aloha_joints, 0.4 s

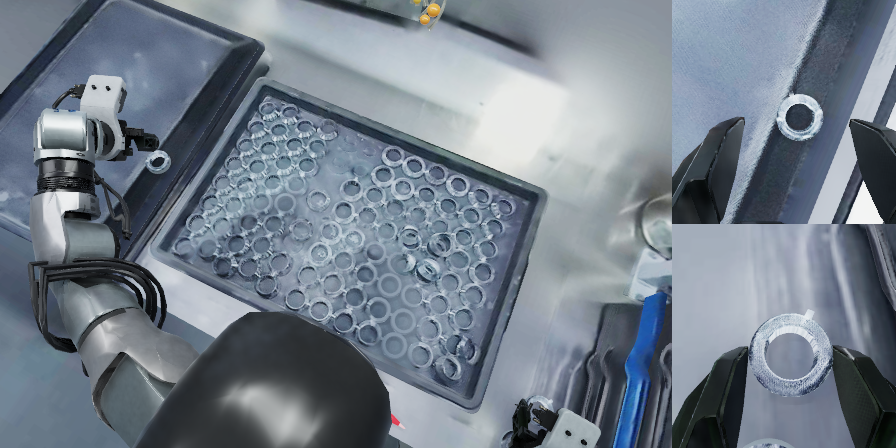R joints 16 -31 -23 -24 32 45 16, 201 -299 11, 71 0 -71, -2 -100 -2, 43. L joints -42 77 4 47 -33 69 -30, 248 469 87, 43 19 -88, 41 -91 0, 61. Camera 102 -3 710, 28 16 -94, 50 -87 0
[-0.736, 1.350, 0.067, 0.814, -0.579, 1.201, -0.530, 0.75, 0.285, -0.546, -0.399, -0.424, 0.566, 0.784, 0.282, 0.53]

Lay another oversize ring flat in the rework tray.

[-0.686, 1.361, 0.101, 0.762, -0.611, 1.207, -0.559, 0.81, 0.295, -0.560, -0.441, -0.466, 0.602, 0.844, 0.284, 0.30]
